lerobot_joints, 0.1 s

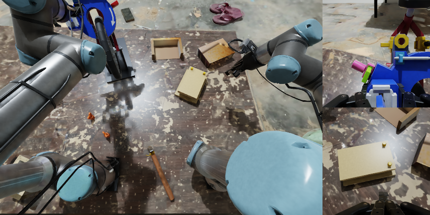R joints 58 -96 116 -112 -70 96, 485 -347 218, 21 27 -94, 78 -62 0, 0. L joints 72 -96 109 -146 -65 -205, 626 364 400, 71 22 -67, 29 -96 0, 51. Camera 82 12 780, 36 -3 -93, -1 -100 2
{"right_j1.pos": 57.5, "right_j2.pos": -96.2, "right_j3.pos": 116.3, "right_j4.pos": -112.1, "right_j5.pos": -69.9, "right_j6.pos": 96.5, "right_grip.pos": 0, "left_j1.pos": 72.3, "left_j2.pos": -95.6, "left_j3.pos": 109.0, "left_j4.pos": -146.2, "left_j5.pos": -64.8, "left_j6.pos": -204.7, "left_grip.pos": 59}

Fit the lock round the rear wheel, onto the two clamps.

{"right_j1.pos": 57.5, "right_j2.pos": -96.2, "right_j3.pos": 116.3, "right_j4.pos": -112.1, "right_j5.pos": -69.9, "right_j6.pos": 96.5, "right_grip.pos": 0, "left_j1.pos": 72.8, "left_j2.pos": -94.4, "left_j3.pos": 109.1, "left_j4.pos": -147.6, "left_j5.pos": -65.0, "left_j6.pos": -204.4, "left_grip.pos": 13}
